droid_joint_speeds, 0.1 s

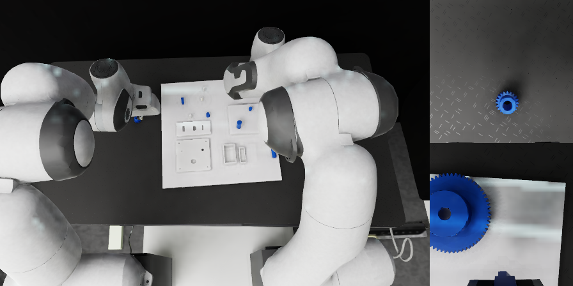R joints 8 34 -3 -118 4 152 41, 581 -197 53, 0 1 -100, 10 -99 -1, 11. L joints 0 22 -3 -138 4 159 38, 489 226 70, -1 1 -100, 3 -100 -1, 36. Camera 15 -39 1057, 35 0 -94, -4 -100 -1

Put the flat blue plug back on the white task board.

[-0.01, 0.00, 0.01, 0.00, -0.01, 0.00, 0.01, 1.00, -0.01, 0.00, 0.01, -0.01, 0.00, 0.01, 0.00, 0.50]
